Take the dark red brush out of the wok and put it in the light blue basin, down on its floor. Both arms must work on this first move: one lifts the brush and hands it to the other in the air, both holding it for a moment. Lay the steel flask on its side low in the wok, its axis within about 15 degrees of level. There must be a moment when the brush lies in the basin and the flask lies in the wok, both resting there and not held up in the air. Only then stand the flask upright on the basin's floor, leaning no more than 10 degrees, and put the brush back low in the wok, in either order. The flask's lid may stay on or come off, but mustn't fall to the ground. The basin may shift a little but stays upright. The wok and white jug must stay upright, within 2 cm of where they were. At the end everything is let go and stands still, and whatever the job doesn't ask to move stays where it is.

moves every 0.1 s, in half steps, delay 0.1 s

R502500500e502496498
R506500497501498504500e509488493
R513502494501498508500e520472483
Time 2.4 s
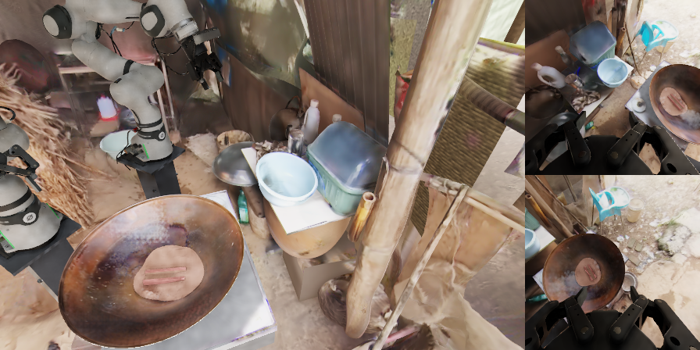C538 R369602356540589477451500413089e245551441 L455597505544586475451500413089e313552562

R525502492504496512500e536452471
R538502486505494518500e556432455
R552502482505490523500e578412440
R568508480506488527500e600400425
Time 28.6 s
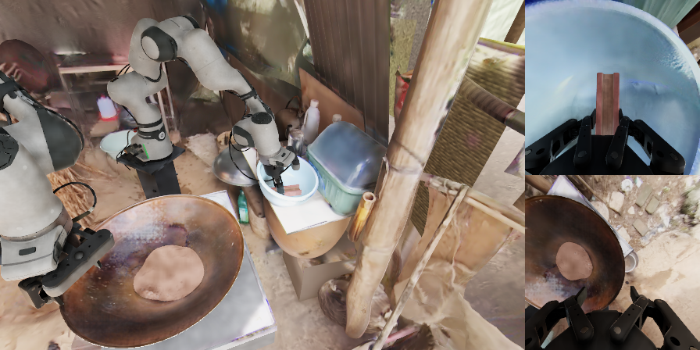C538 R398637333492600504456500410089e315526400 L516693465522597504516500401047e423554503

L496502503500500502521
L496502503500500502521
L498498500498500500513
L503448495
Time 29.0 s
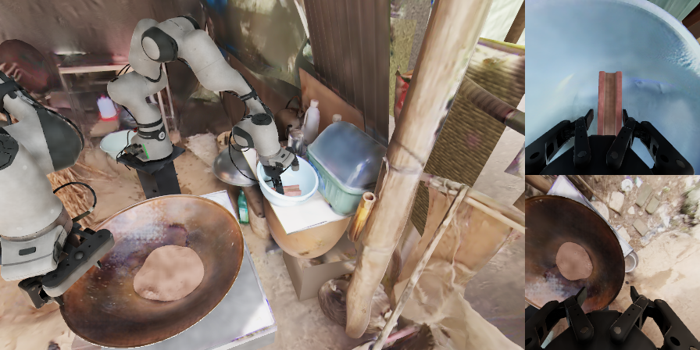C538 R398637333492600504456500410089e315526400 L515695466521598505516501401066e423554503

L505402491
L503366492
L493342495
L486344500502496502500
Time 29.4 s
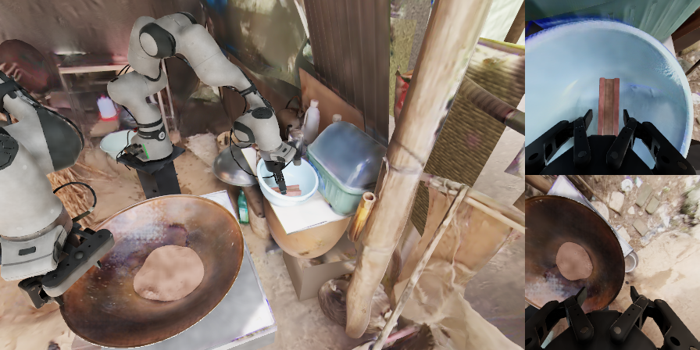C538 R398637333492600504456500410089e315526400 L518686465524597504517499401068e421550505

L478358501502494500500
L474376502504490497500
L472388504503486495500
L478398515507480491500
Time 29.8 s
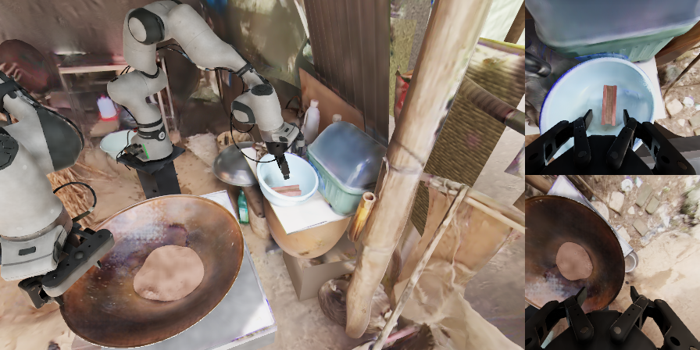C538 R398637333492600504456500410089e315526400 L519667465526597504520499402068e414542510

L484400527508474489500
L491414550512466486500
L497426565514460484500
L503446578516456482500
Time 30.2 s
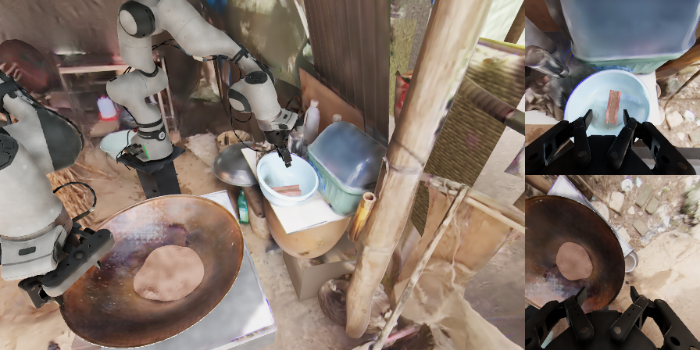C538 R398637333492600504456500410089e315526400 L520654470532594514536502407068e407537511

L506462584515454480500
L508476586515454480522
L508482586516456482522
L510486583516456482520
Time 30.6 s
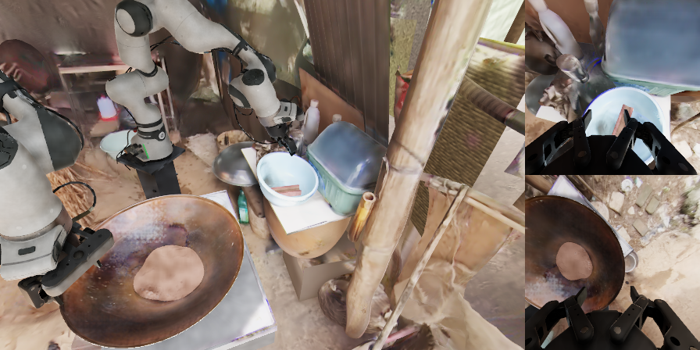C538 R398637333492600504456500410089e315526400 L523651482537589527554503416075e406536512

L516488583518456481510
L520492580517456479500
L526496579519456479500
L529498577519458479500
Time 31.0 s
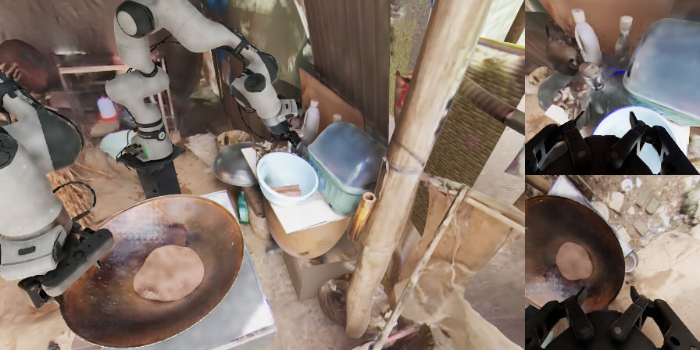C538 R398637333492600504456500410089e315526400 L525651496537583541571503430090e406537511

L535498576521460481500
L539500573523462480500
L541502573525464480500
L540504565526468482500
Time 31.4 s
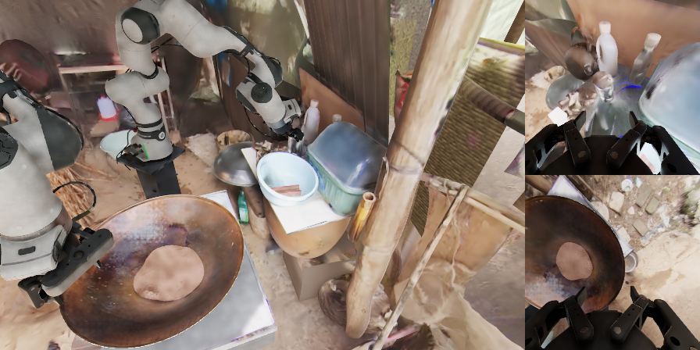C538 R398637333492600504456500410089e315526400 L528654510534576555584502446090e409540507

L536504555524474484500
L534500542520478487500
L527492522517486490500
L525488517515488492500
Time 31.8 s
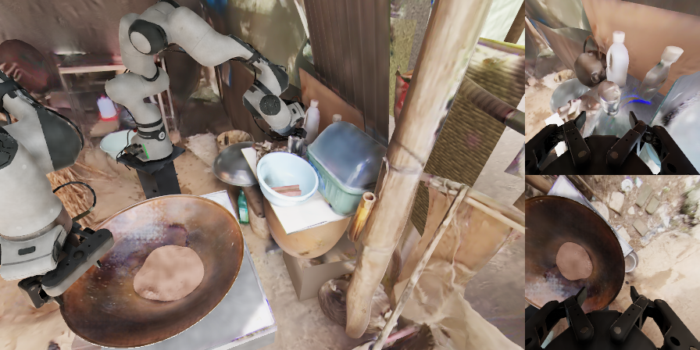C538 R398637333492600504456500410089e315526400 L531657520530569566590501457090e414546503

L522486513513490492500
L520486513513490492500
L518488512511490494500
L516488510511492494500
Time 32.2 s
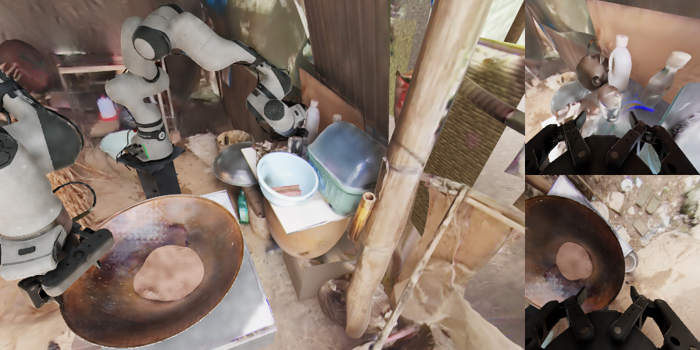C538 R398637333492600504456500410089e315526400 L533658524529565570592501461090e416549501

L515490508511492494500
L515490508511492494500
L515488506509492495500
L514486500508494497500
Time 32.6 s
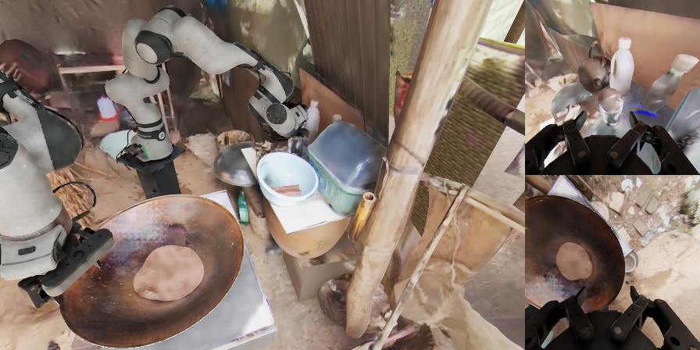C538 R398637333492600504456500410089e315526400 L534659527527563573593501464090e418551500

L512484496506496497500
L509482493506498497500
L509482493
L507482491
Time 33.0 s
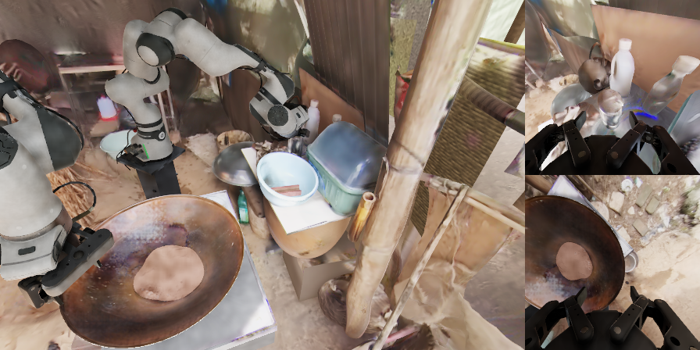C538 R398637333492600504456500410089e315526400 L534660528527562574594501465090e418552499

L507484491
L507486491
L505490491
L501496496
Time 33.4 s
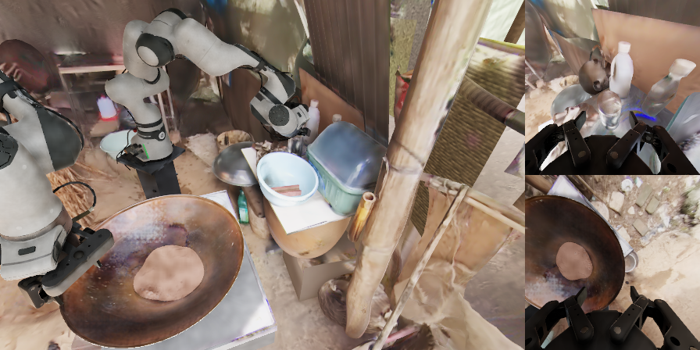C538 R398637333492600504456500410089e315526400 L535658527527561575594500466090e418552498

hold
hold
hold
hold
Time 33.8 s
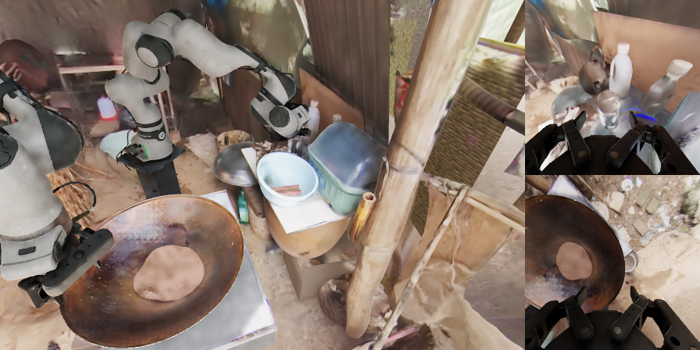C538 R397637333492600504456500410089e315526400 L535658526527560575594500466090e418553498

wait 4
L502518512
L504536528
L508552541
L511566549
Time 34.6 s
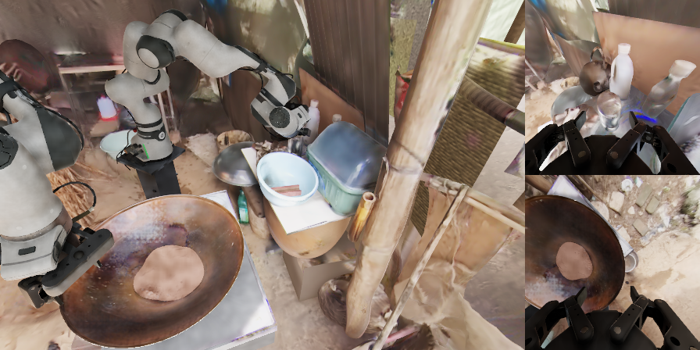C538 R397637333492600504456500410089e315526400 L535659528527559576594501467090e419553498

L509554537
L511550535
L512544529
L512540527
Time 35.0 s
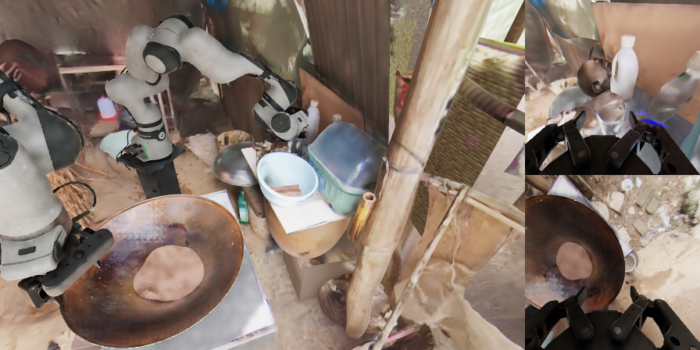C538 R397637333492600504456500410089e315526400 L536666535526558577594501467090e422557497

L511532519
L510528517
L512526514
L512524512
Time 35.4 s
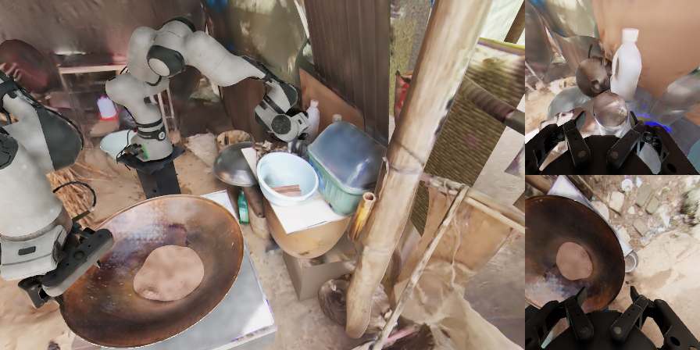C538 R397637333492600504456500410089e315526400 L537669538526558577594501467090e424559498

L512524514
L514524514
L514524514
L514524512
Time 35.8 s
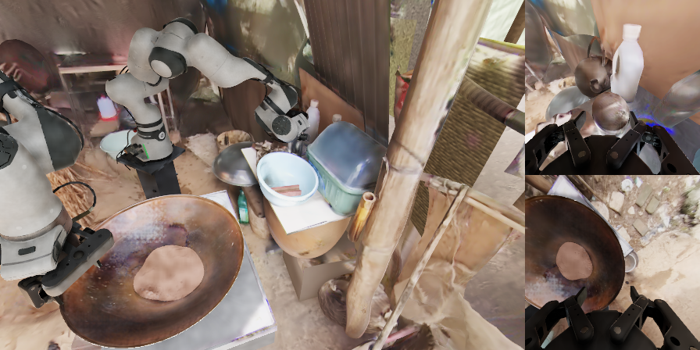C538 R398637333492600504456500410089e315526400 L538671540526559577594501467090e425560498

L513520508
L513516504
L512512500
L512510498
